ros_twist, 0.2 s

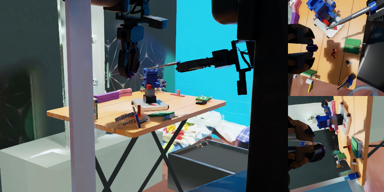R 194 23 163, 77 59 -25, -56 81 17, 11. L 315 149 146, 15 -4 -99, -37 93 -10, 20. Camera -696 858 311, 78 -60 -20, -61 -79 0

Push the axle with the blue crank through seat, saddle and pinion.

right_twist: {linear: {x: 0.021, y: -0.127, z: 0.067}, angular: {x: 0.29, y: 0.37, z: -0.04}}
right_gripper: {position: 0.000}
left_twist: {linear: {x: 0.010, y: -0.030, z: 0.017}, angular: {x: -0.07, y: -0.22, z: -0.48}}
left_gripper: {position: 0.000}
